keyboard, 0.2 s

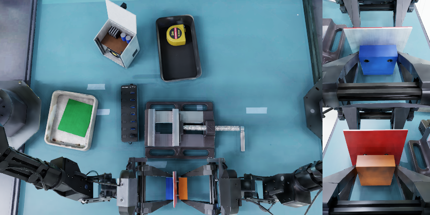R 44 758 -47, -92 38 0, -1 0 100, 54. L -9 755 -47, 92 40 0, 0 0 -100, 54. Camera 806, -3 98 22, 100 3 0

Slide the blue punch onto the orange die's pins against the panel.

R> x13 L> d1 x13
